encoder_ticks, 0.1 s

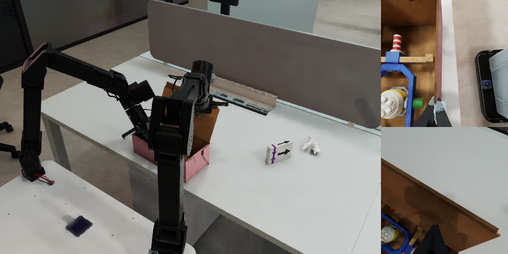R joints 23 95 83 -34 -3 -3, 422 -113 207, 60 32 -73, 46 -89 0, 0. L joints -36 105 73 -36 29 53, 285 -4 96, -2 -59 -80, -100 8 -3, 3. Camera -411 -663 833, 67 48 -57, 58 -81 0
2307,3128,2992,1658,2018,2009,0,1638,3240,2876,1643,2376,2656,3

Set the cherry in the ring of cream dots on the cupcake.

2307,3128,2992,1658,2018,2009,0,1655,3242,2871,1630,2376,2647,0
